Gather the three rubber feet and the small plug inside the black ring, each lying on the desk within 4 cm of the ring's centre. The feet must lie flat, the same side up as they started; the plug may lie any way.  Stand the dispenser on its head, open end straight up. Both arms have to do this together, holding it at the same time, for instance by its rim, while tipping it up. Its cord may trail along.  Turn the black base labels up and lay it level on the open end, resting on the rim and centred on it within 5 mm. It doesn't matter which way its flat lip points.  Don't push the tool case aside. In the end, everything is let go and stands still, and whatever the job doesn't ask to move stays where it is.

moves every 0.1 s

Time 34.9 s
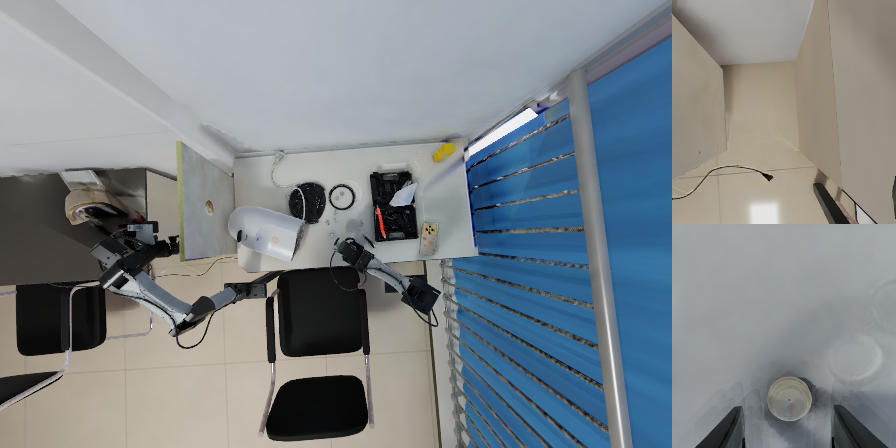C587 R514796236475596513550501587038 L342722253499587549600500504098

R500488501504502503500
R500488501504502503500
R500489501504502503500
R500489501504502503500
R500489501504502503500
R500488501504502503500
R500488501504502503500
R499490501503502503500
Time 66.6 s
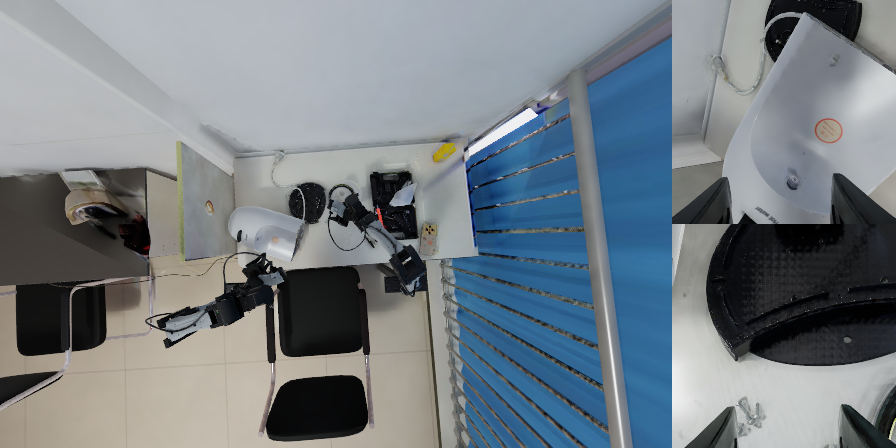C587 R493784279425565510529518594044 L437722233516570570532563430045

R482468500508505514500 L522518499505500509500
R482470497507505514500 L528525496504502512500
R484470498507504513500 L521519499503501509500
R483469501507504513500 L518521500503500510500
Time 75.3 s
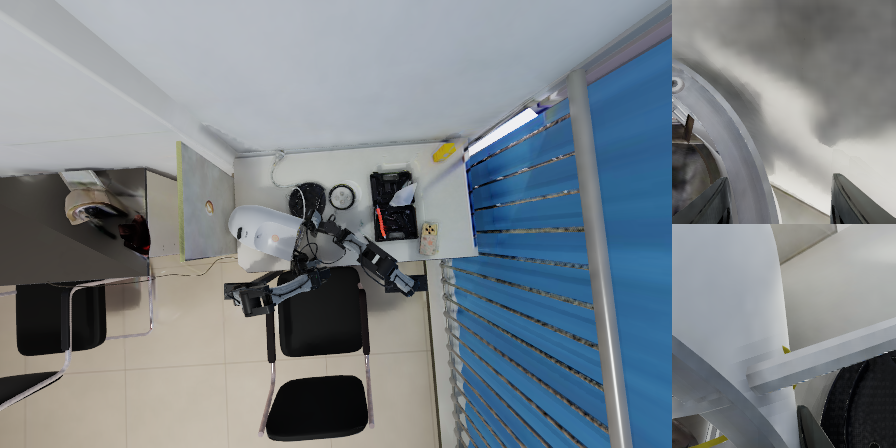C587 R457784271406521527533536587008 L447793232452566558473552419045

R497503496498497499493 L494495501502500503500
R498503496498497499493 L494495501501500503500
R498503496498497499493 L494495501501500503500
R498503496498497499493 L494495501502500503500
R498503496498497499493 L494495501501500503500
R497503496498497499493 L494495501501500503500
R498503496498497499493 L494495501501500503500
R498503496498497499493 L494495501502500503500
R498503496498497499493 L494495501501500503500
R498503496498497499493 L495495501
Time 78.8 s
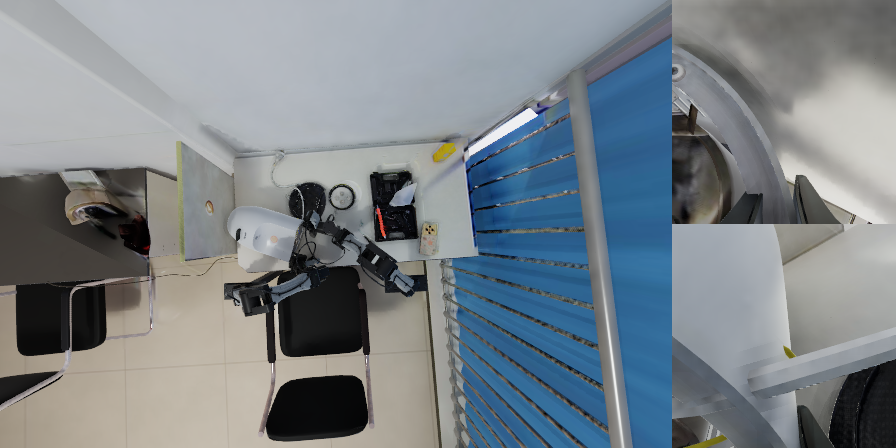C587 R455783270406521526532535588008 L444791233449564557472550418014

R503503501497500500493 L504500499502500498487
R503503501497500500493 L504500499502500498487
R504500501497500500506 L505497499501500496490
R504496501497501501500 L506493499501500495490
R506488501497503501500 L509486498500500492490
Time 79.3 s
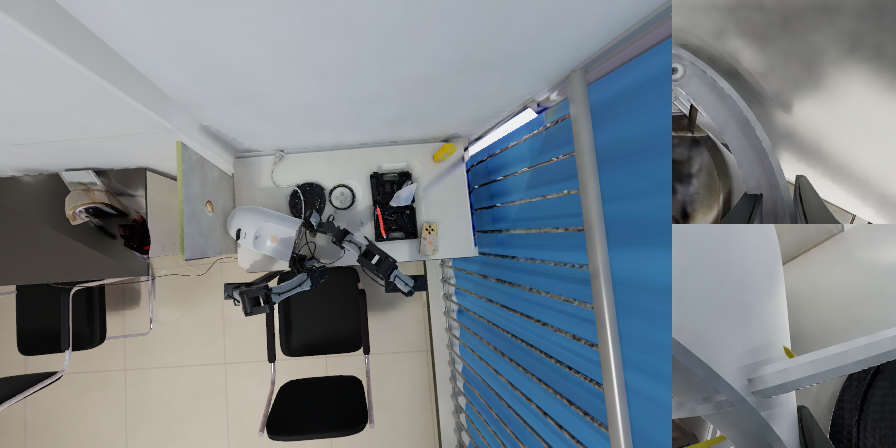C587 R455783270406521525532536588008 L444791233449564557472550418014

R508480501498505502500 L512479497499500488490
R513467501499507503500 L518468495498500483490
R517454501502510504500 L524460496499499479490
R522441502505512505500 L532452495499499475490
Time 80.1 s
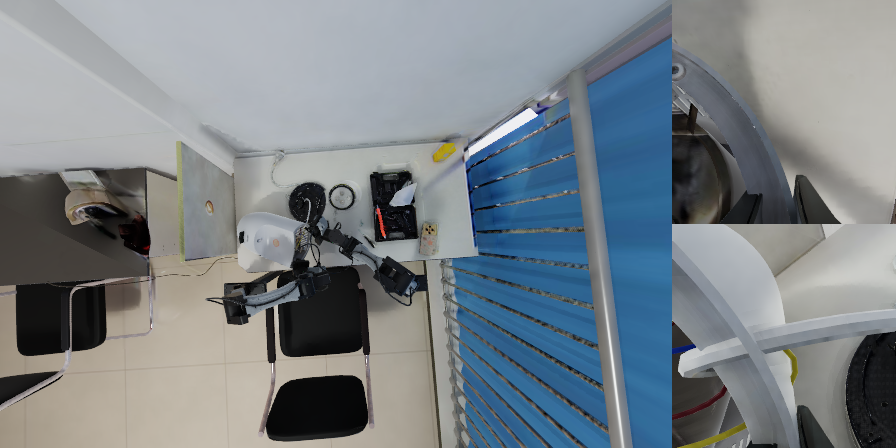C587 R466768264410527535543542580008 L457774224472586543488541410014

R529427509518514510500 L537448501504500479490
R533422507519515511500 L541446498503500477490
R529428508519513510500 L537451500504500480490
R534423508521514510500 L543447499504500477490
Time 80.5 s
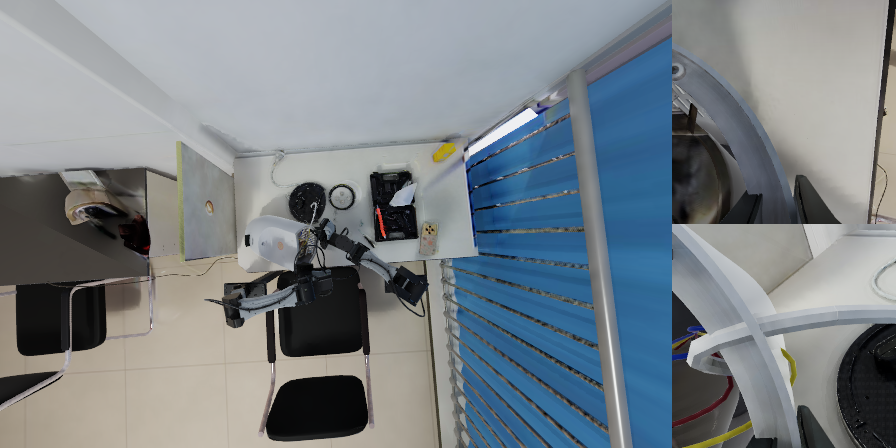C587 R473759261412525541548540578009 L465764221484591538495538408014

R537423506522515511500 L546447498503500476490
R533431508521514510500 L540455500504501479490
R537429507523514510500 L545453498503500477490
R540431506524515509500 L548453497502501476490
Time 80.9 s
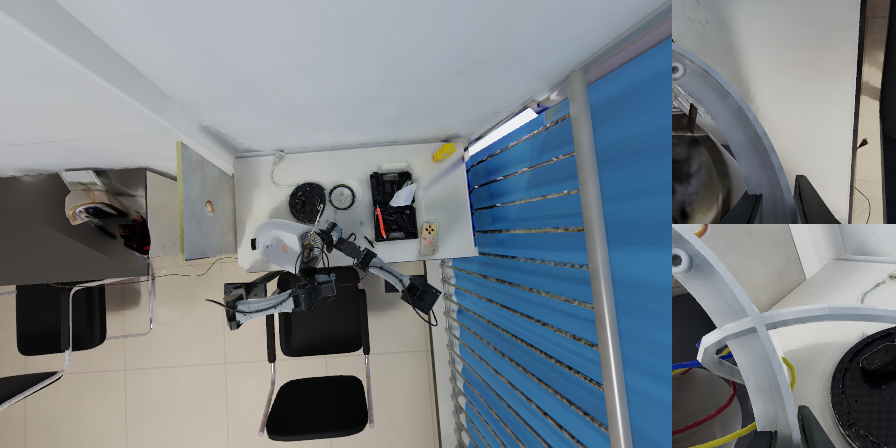C587 R480750258414522547552538577009 L474756218495594534501534406014

R535437508523514509490 L543458499503501479490
R537428507523513507491 L546451498502500475490
R538421507524513506492 L549444497501500472490
R533424509525512507492 L545447499502500473490
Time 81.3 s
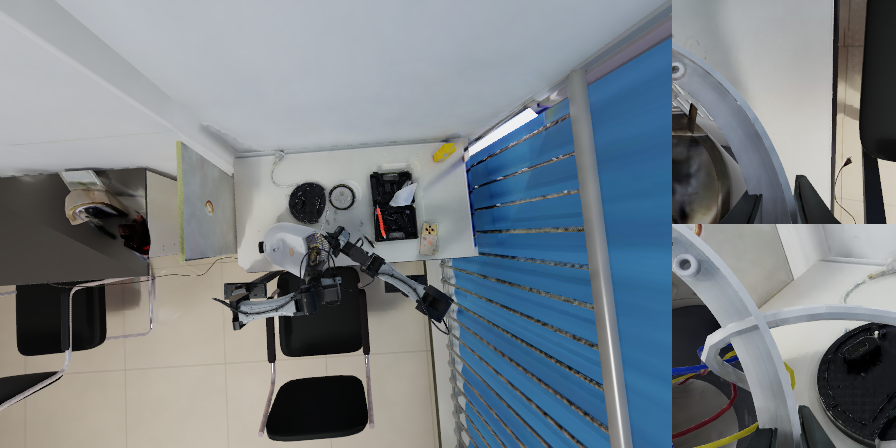C587 R488745255417525550556535575009 L482750214504595529504529404014

R526429512526511509492 L537454503504499476490
R523426513524510506492 L535451503504499475490
R520428514524509507491 L532454504504500477490
R519429515525509507491 L530455505505500478490
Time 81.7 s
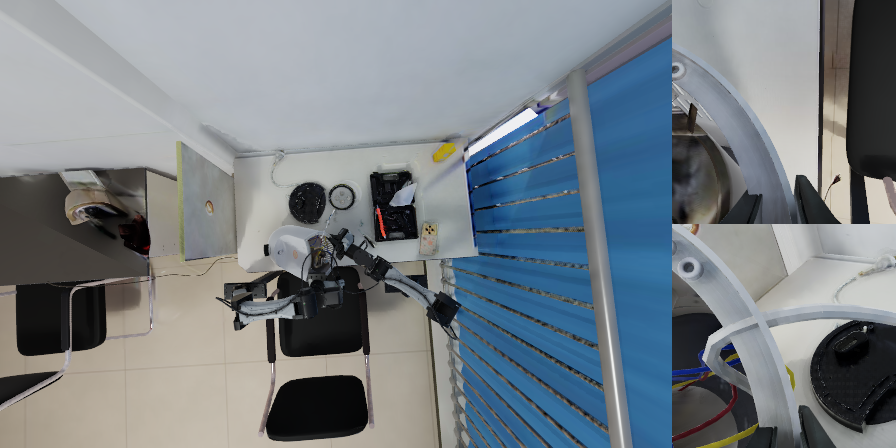C587 R492742253419528551558534574009 L486746212510596527506526404014

R521422515525509505491 L534449505504500475490
R519423516525508506491 L532451505505500476490
R518426517525508507491 L530453506505500477490
R514430519526508509491 L525459508507500479490
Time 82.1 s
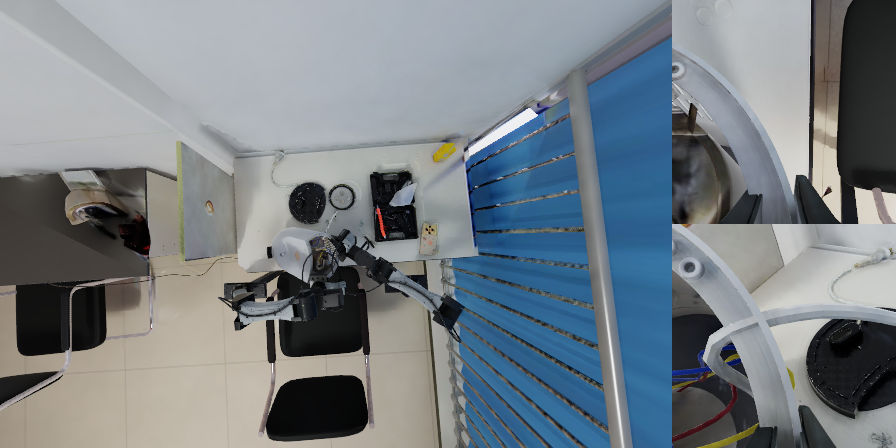C587 R494740251420533550559532574009 L489743211515596525508524403014

R512431520527508511491 L523462510507500481490
R512431520527508511491 L523462510507500481490
R512431520527508511491 L522462510507501481490
R512432520527508511491 L522462510507500481490
R512432520527508511492 L522462510507501481490
R512432520527508511491 L522462510507501481490
R512432520527508511491 L522462510507501481490
R512432520527508511491 L522462510507501481490
R515426518524507506492 L527454508506500478490
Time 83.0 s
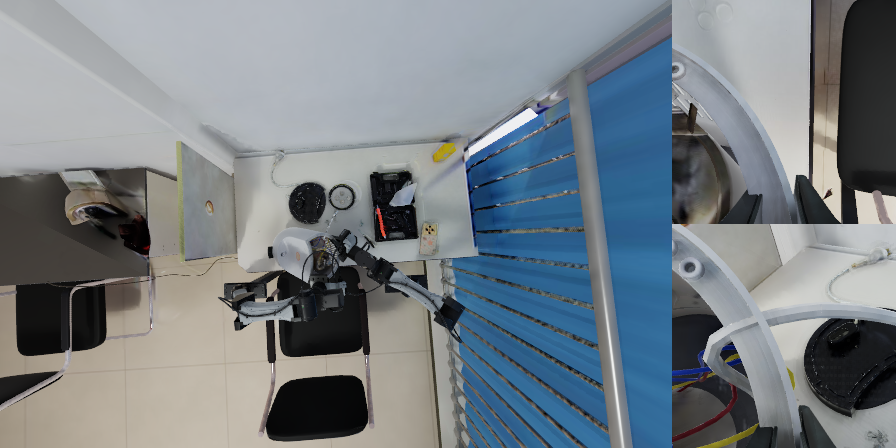C587 R495738251421534551560530574009 L490742211517595525509524403014

R512428516524506507491 L525456508506500479490
R511428514520505503491 L526453506504500478490
R509435513517503500491 L525457504502499478490
R508436511514502497491 L525455502500498476490
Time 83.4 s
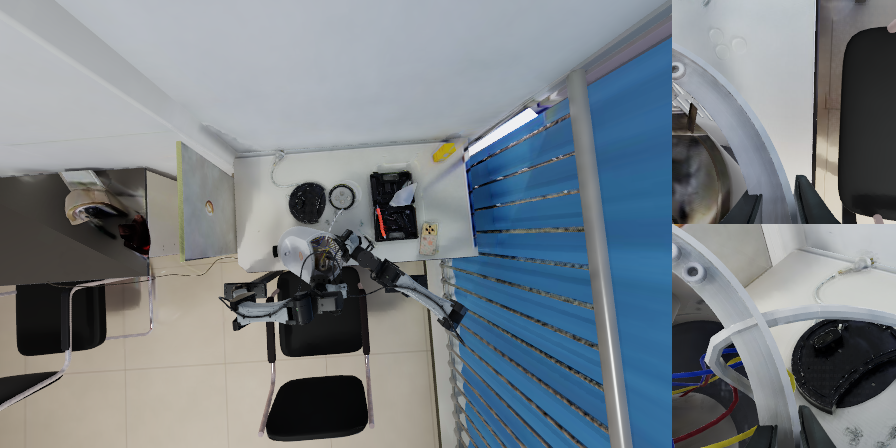C587 R499730252424540552563524574009 L494735211527592526511524404014

R508441511513502496491 L525458501498499476490
R506447510511501495491 L522461500497499476490
R501450511510501496491 L517463500496499476490
R496451513510501496491 L511463500495499476490
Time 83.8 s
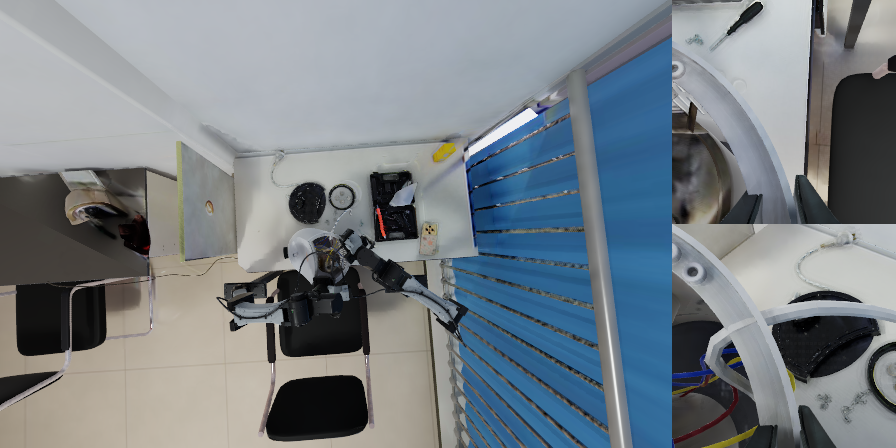C587 R503725251432555550566515574009 L499730210541588524516520403014

R490453514510501497491 L505464502494499475490
R488453515510500498491 L502464502494500475490
R484456515510500498491 L499465503494500474490
R483458515510499498491 L497467503494500475490
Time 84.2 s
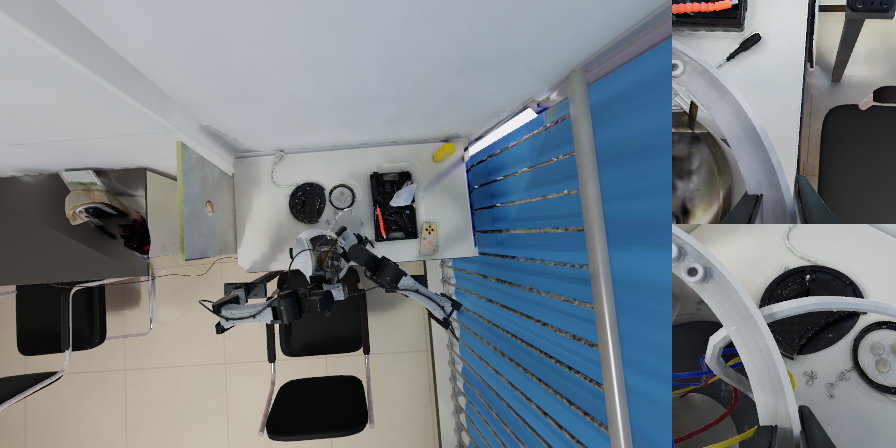C587 R502724252442567547568508573009 L498727211554582521519513403013

R485459514511499502491 L499469502494500478490
R486461513511499504491 L500470501495500480490
R487462513511499505491 L500471501495500481490
R485462514511499504491 L498471502495500481490
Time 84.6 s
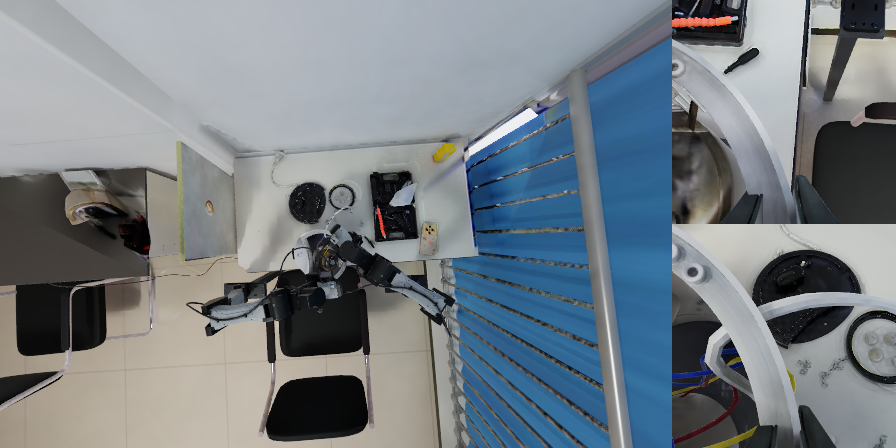C587 R500724253448573545568504573009 L497726212561577519520508402013

R485461513512498506491 L498471501495500483490
R486462513512498507491 L499471501496500483490
R487463513512498506491 L500472501496500483490
R488462513512498507491 L501472501496500484490
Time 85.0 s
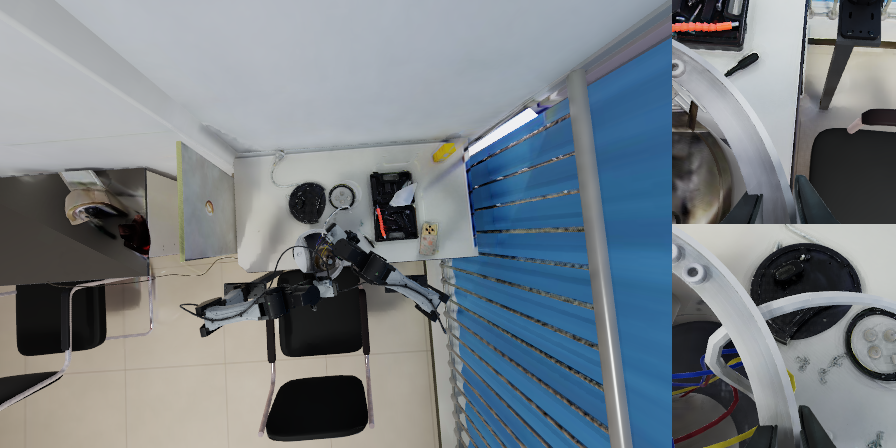C587 R497724254451576543568502573009 L495726213564575518520506402013

R489461512512498509491 L502471500496500485490
R491462511513498510491 L503472499496500486490
R492462511513498510491 L504473499496500487490
R492462511513498510491 L504473499497500487490
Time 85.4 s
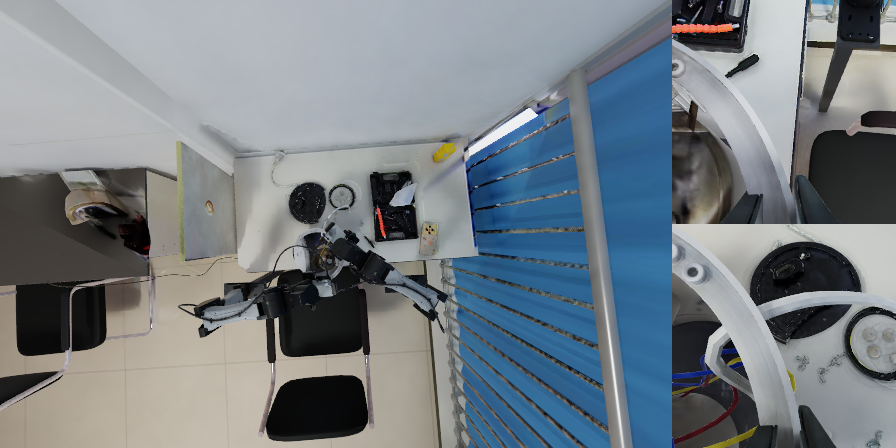C587 R497724254452576543568502573009 L494726213564574518520506402013

R491462511513498510491 L503473499497500487490
R491462511513498510492 L503473499497500487490
R491462511513498510491 L503472499497500487490
R488469511510499507491 L499477501496500487490
R485475511508499504491 L494481503496500488490
R482484511504499500491 L489486504496500488490
R481492510502499497491 L486491506497500490490
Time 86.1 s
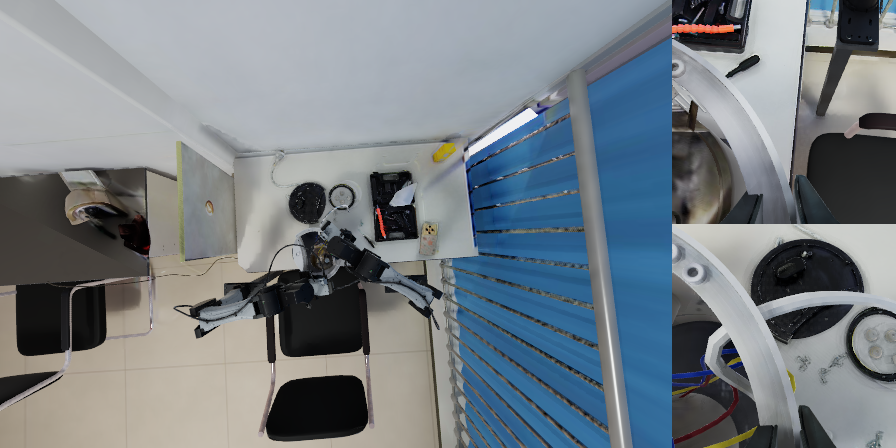C587 R494725255454579541568501574009 L491726214567572517521503402013

R484497508500500495491 L487496506497501492490
R489502506498501494491 L489499505498501494490
R496501504499501495491 L496499503499502494490
R501500502500501497491 L500499502499502495490
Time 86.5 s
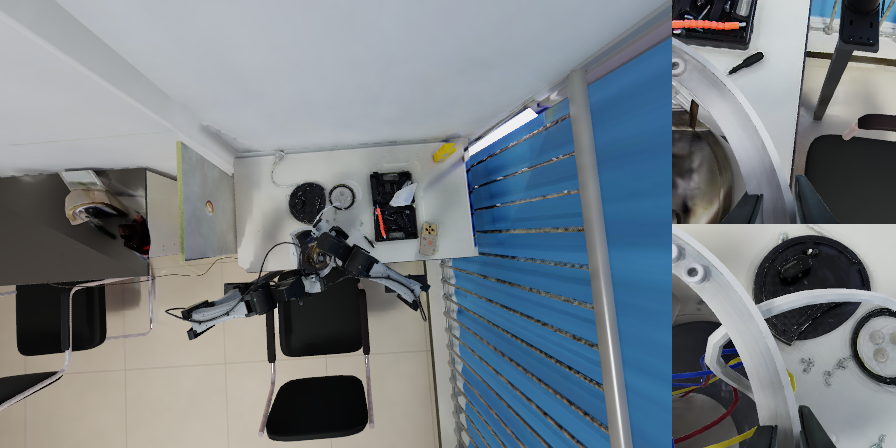C587 R489725257458582539567499574009 L487725215569571517523501403013

R504499502501501498524 L503499501500502496520
R504500502501501499524 L504499501500502497520
R505501502500501498518 L504499501500502497516
R505508502499502497500 L509507498498504499500
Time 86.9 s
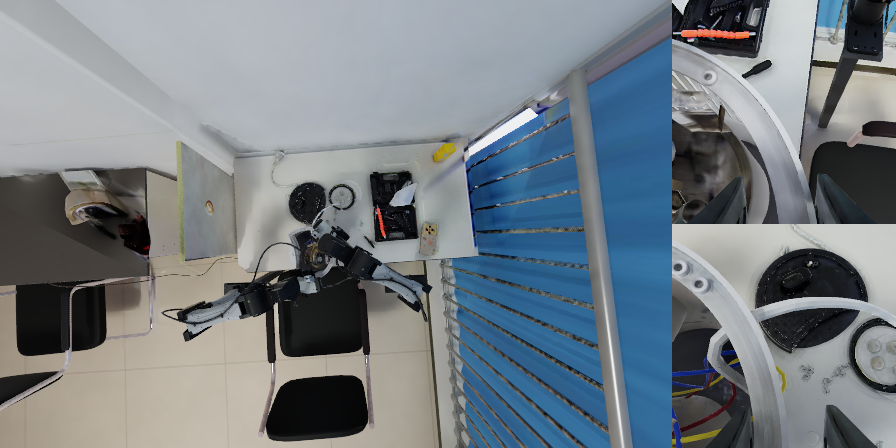C587 R489721257455579541566499575032 L485722216571568520525502403032

R504514502498502496500 L512512498497504500500
R504516502497503495500 L512513497497504500500
R504510503498503497500 L513507497497504500500
R504504503500503499500 L513501498497504500500
R508492505500504504500 L512488505496502499500
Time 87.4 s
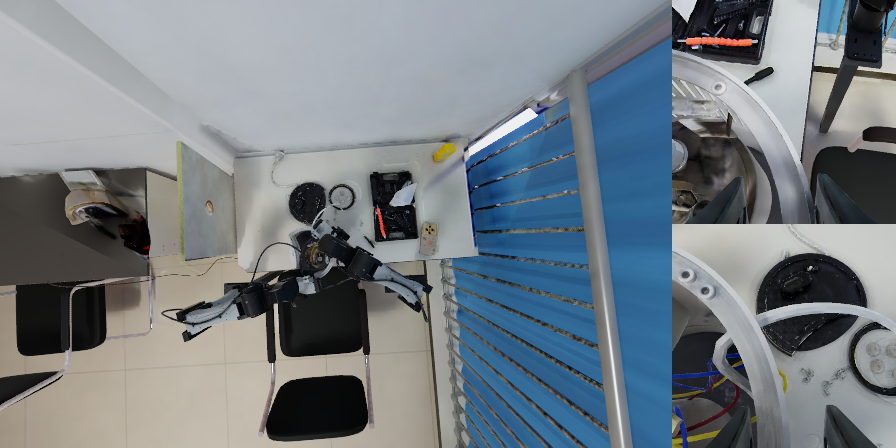C587 R489720256453578542566499575032 L485717217573565521525502403032

R511482507500505508500 L510483511494500500500
R515482509497506511500 L505490521491496501500
R518488512493507513500 L501499525488494502500
R518496513490508512500 L498507526485494502500
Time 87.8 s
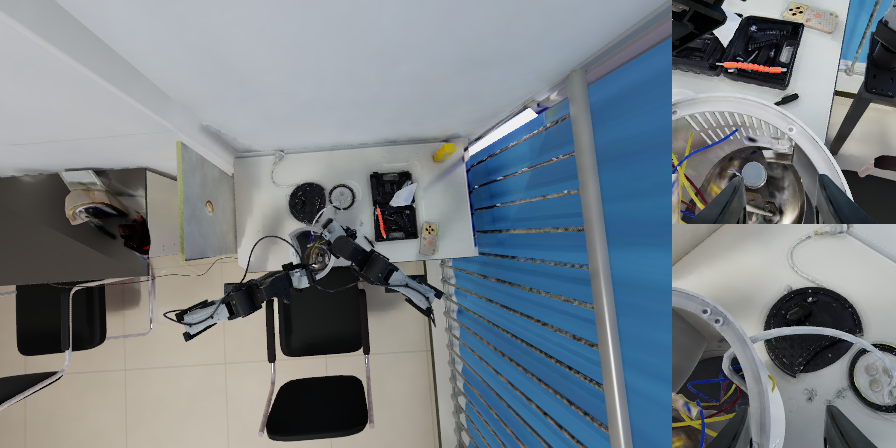C587 R494708258443569545568508573032 L482705226574561528536500407032

R517506511487507512500 L498511527484493501540
R515511509485506512500 L498513529483493499540
R515514508484506512500 L499515528483493498522
R513512510484506513500 L499516530483493497500
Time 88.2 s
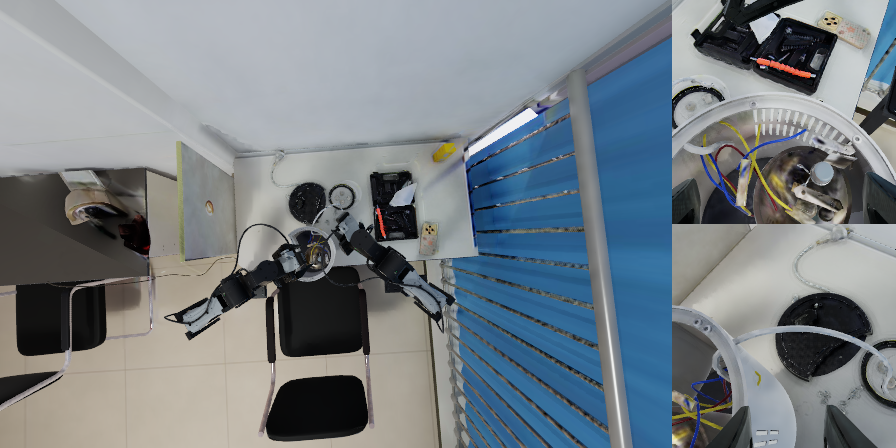C587 R501705260436564543569524568032 L475701238571561535550490414072

R510512510484506514500 L499517530484493496500
R507513511484506514500 L499517530484494495500
R504514514485506515500 L499518532485493495500
R501514516486507516500 L499519534485492494500
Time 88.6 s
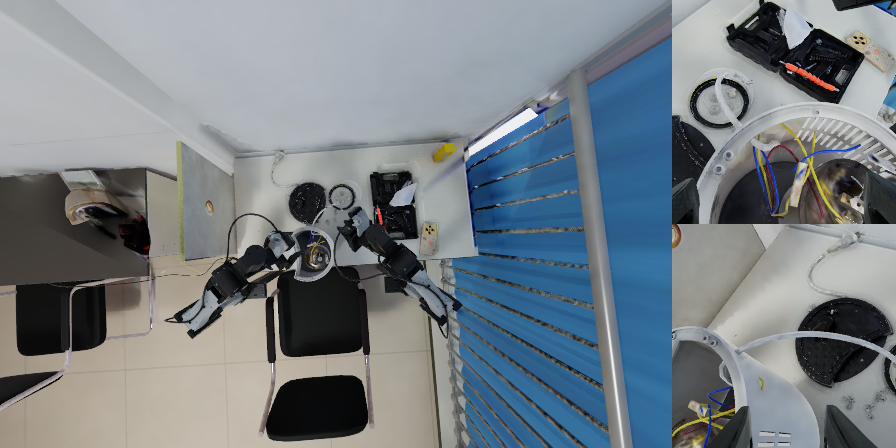C587 R506703263428557540567541562032 L468700250569560541562480424073

R499514518487507515500 L501520532485493495500
R498512521487507516500 L501523534486492495500
R497511524488508518500 L501526536486491496500
R498513523488507517500 L502527534486491496500
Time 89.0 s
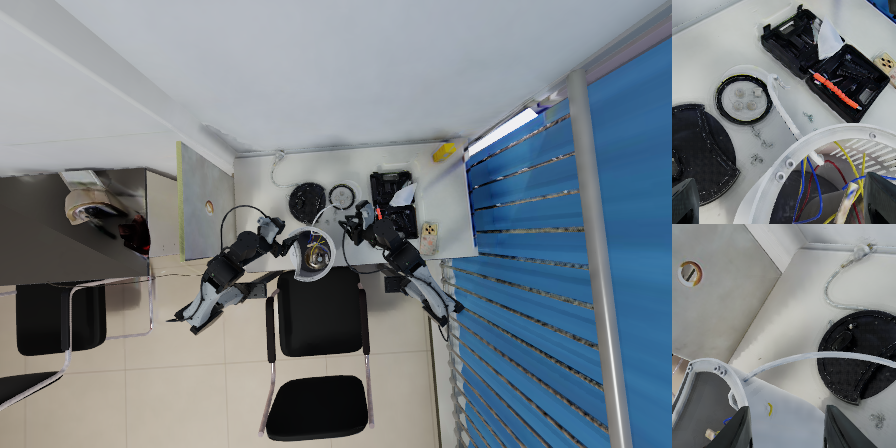C587 R507703267422547541562556555032 L461702260564562546573472437073

R497513525489507517500 L504532536486490498500
R497510527490507519500 L505536537487489499500
R497511526490507518500 L505537535488490500500
R498511526490507518500 L505544535488489502500
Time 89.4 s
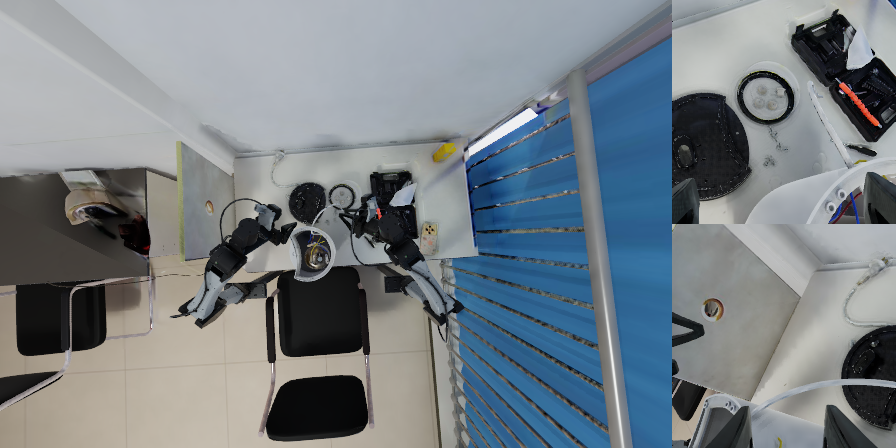C587 R506703273417535544554569548032 L458707269557566550581467451073

R498510526491507519500 L505548536488488503500
R500510525492506518500 L506548535489489504500
R501511525492506519500 L506552535489488505500
R502510524492506519500 L505554533489489506500
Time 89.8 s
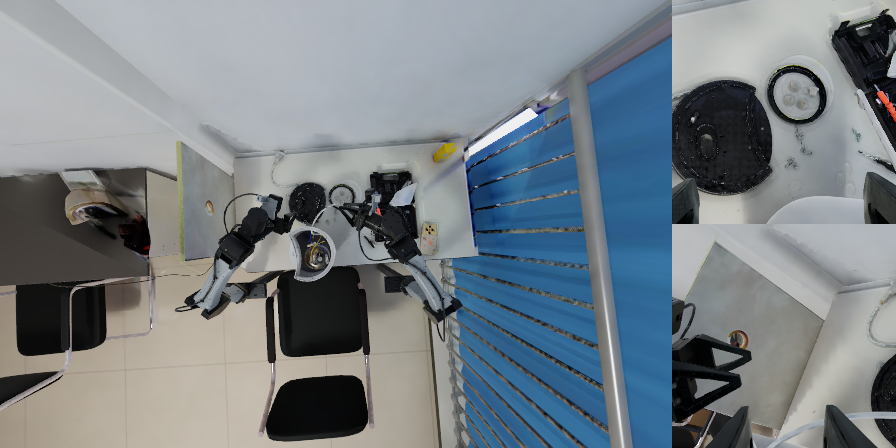C587 R506703279414521547544579543032 L456717278546572552589469466073

R502510524492506519500 L503557532489488507500
R503510524492506519500 L502560530488489507500
R504510525492505519500 L500563527487490508500
R504513526492505519500 L500565525487491508500
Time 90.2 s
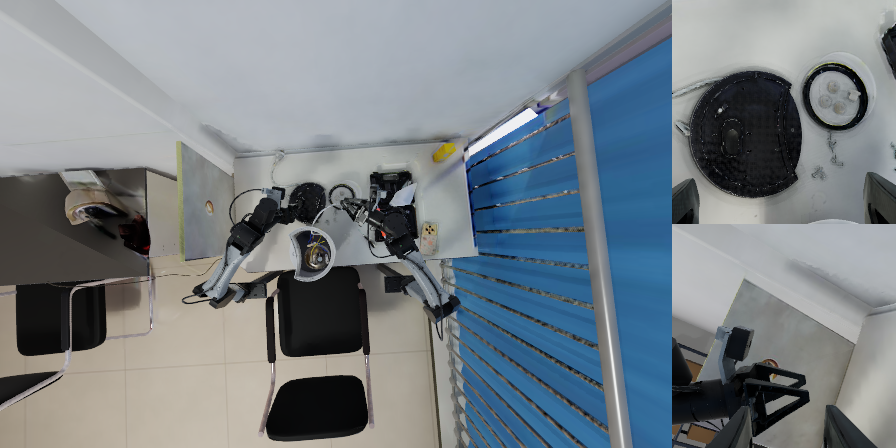C587 R508700284414506551529587540032 L454729285533579551594474480073

R503517523492504514500 L501555518488494506500
R502522524490504513500 L500556514488494507500
R502524525489505514500 L499559512487495507500
R504526528489506515500 L497566512485494508500
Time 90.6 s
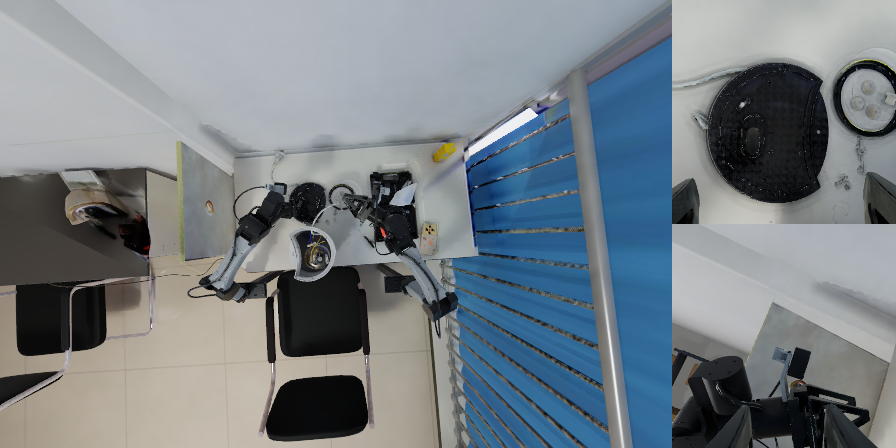C587 R508698287415493552516591539032 L452739290523584549597479489073

R504529526489505512500 L498561509486496507500
R505527528489506513500 L497563507486496508500
R507525529489507514500 L496563504486497508500
R507526531489508516500 L495570504484496509500
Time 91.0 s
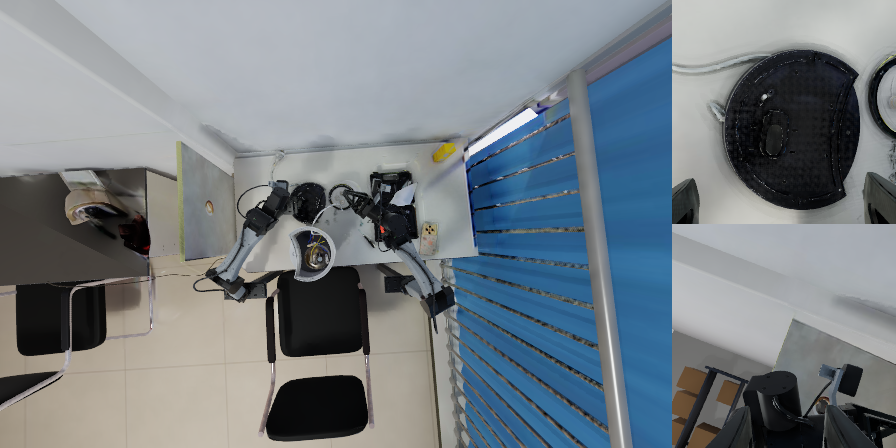C587 R508697290417482554504593537032 L450749292514589544599486496073

R507529529489507512500 L496565502485497507500
R507529529489507513500 L494568500484497508500
R508527529489507514500 L493567498485497507500
R508528530489508515500 L492570496485497508500
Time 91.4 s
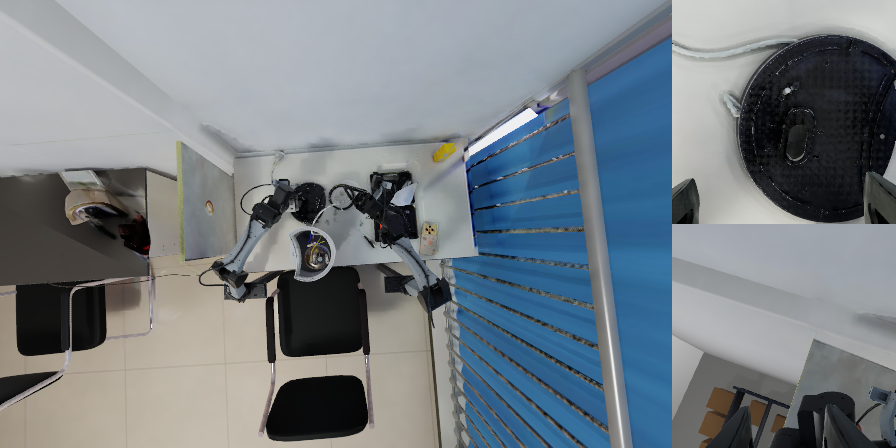C587 R509697295422472557492593535032 L448760294507592538600492501073

R507531528488507512500 L494566495486498507500
R506532526488506510500 L496564494487498506500
R505531523489505509500 L497559494488499504500
R504532522489505508500 L498557495489499503500
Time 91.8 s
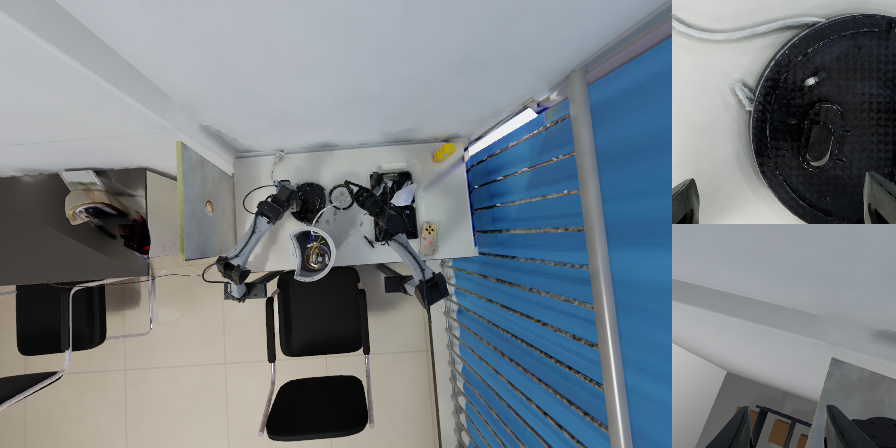C587 R510696298428465560483593534032 L446769294501595533600497504073

R504533522489505507500 L498555494490499503500
R503534521489504506500 L499552494490499503500
R503534520490504504500 L499548494490500502500
R502534519490504503500 L500546494491500502500
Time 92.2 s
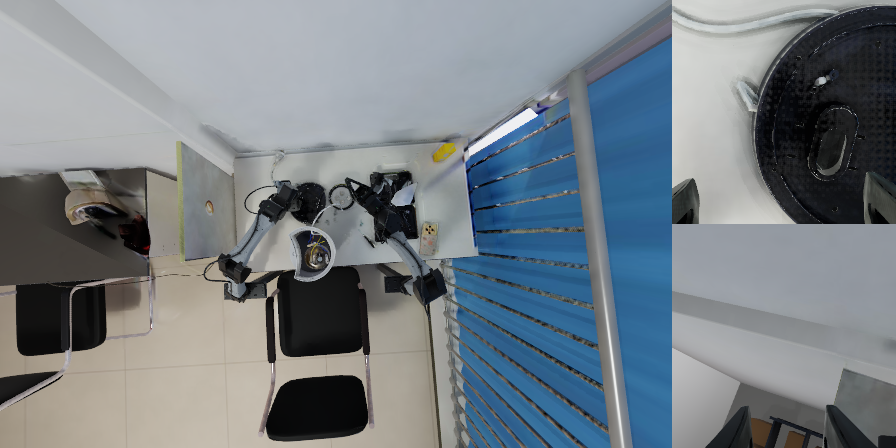C587 R511696300431461561478592533032 L445773294499595531600499505073

R502534519490503503500 L500546493491500502500
R502534519489503503500 L500548492491500502500
R501535519489503503500 L500549491491501502500
R501534518489503502500 L500547491490501502500
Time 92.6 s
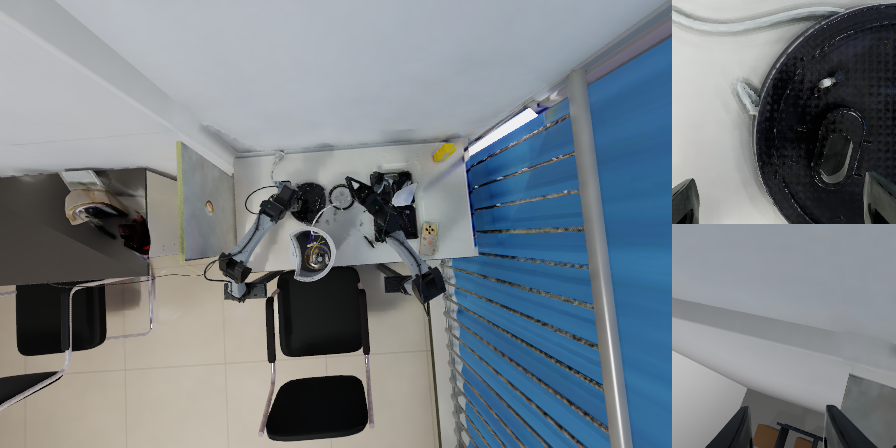C587 R512696301433459562475591532032 L445776295499595531600499506073

R500534517490503501500 L500543491491501501500
R500534516490502500500 L500540492491501501500
R499534516490502499500 L500538491491501501500
R499535516490502499500 L500537491491501501500
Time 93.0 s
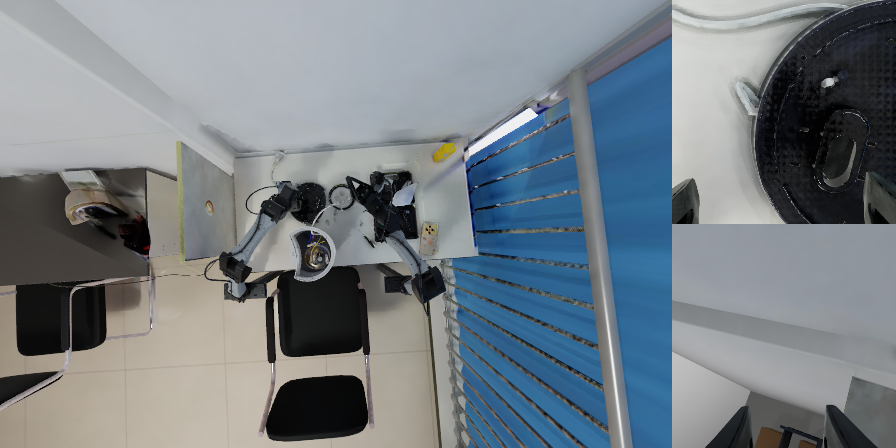C587 R512696301434458563474591532032 L445777295499595531600499506073

R499534515490502499500 L500537491491501501500
R499535516490502499500 L500537491491501501500
R499535516490502499500 L500537491491501501500
R499535515490502499500 L500537491491501501500
R499535516490502499500 L500533491491501501500
R499535516490502499500 L502522493493501500500
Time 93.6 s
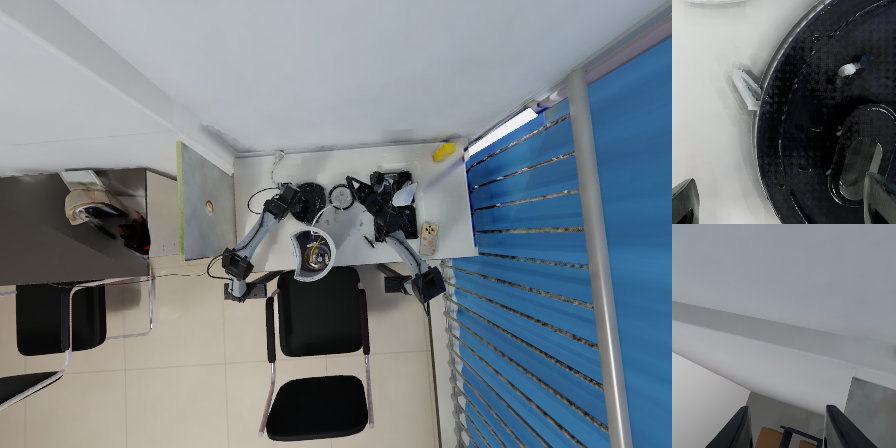C587 R512696301434458563474591532032 L444785293496597525600502506073

R499534515490502499500 L503508496497501499500
R499535515490502499500 L503500497
R499535516490502499500 L503499498
R499535515491502499500 L503500497
R499535515491502499500 L502500497
R498535516490502499500 L502500497
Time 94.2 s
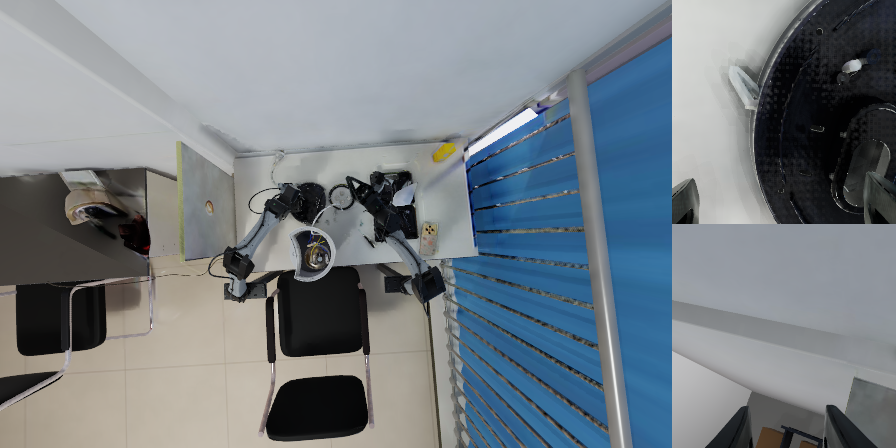C587 R512696301434458563473591533032 L444786293496597525600502506073

R498535516490502498500 L502499497
R498536516490502498500 L503499497
R498536516490502498500 L503499497
R498536516490502498500 L502499497
R498536516490502498500 L503499497
R498536516490502498500 L503499497
R499532514491502498500 L503499497
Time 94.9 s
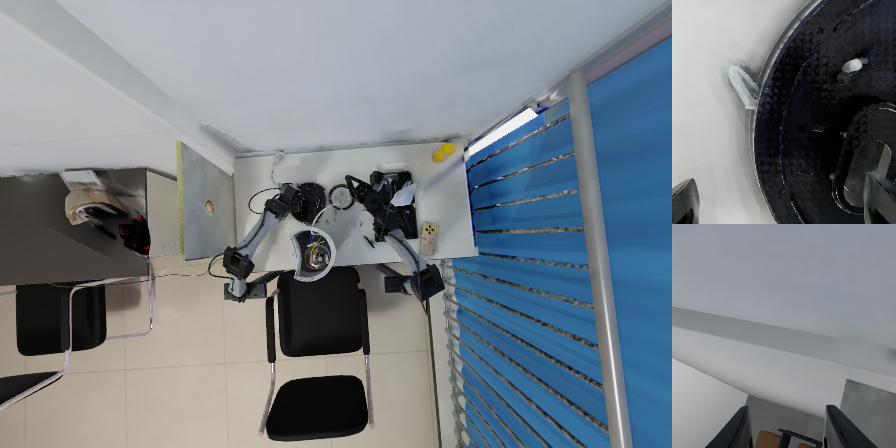C587 R511700304435461565474592530032 L444786293496597525600502506073

R500524509493501499500 L503499497
R501513504495501500500 L503499497
R501507502 L502498498
R501507502 L502498498
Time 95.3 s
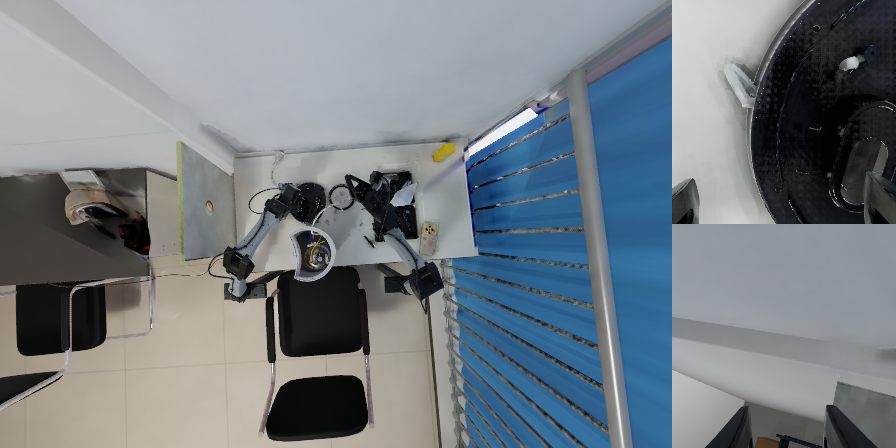C587 R512703305435463566474593527032 L445786293497597524600502505073

R501507501 L501498498
R501507501 L501498498
R501507501 L500501499
R501506501 L499504499500499500500
R501506501 L498507499500499501500
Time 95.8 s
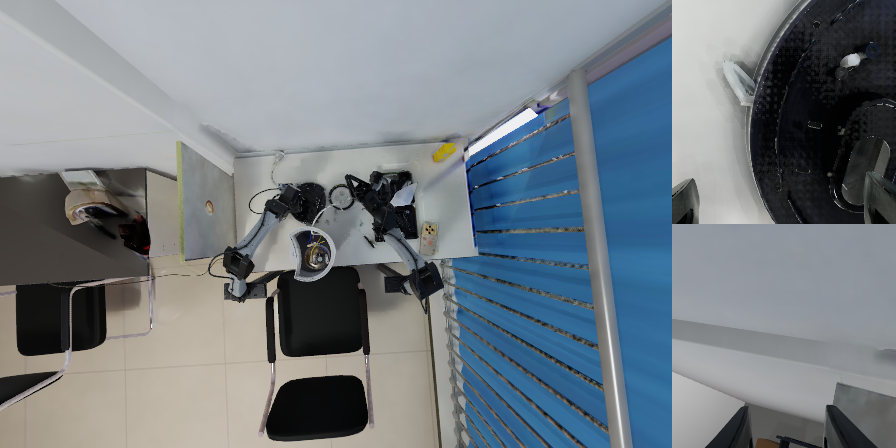C587 R512703305435463567474593526032 L445787292497597523600502505073

R500505501 L498508500500498501500
R500505501 L498508501
R500504501 L498508501501498501500
R500504501 L497510501
